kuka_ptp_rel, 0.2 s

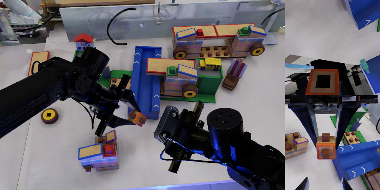R joints 37 63 36 0 -12 -31, 266 -60 173, 55 69 -46, 83 -43 35, 34. L joints -29 104 84 -46 38 -91, 313 7 139, -6 -69 -72, 83 -43 35, 31. Camera -2 0 710, 56 -2 -83, -2 -100 1

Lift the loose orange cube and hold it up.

R: PTP_REL {A1 -0.39, A2 -0.19, A3 0.10, A4 -0.52, A5 -0.42, A6 -0.24}
R: GRIP(33.5)
L: PTP_REL {A1 0.13, A2 -0.04, A3 -0.06, A4 -0.07, A5 -0.17, A6 0.15}
L: GRIP(0.0)
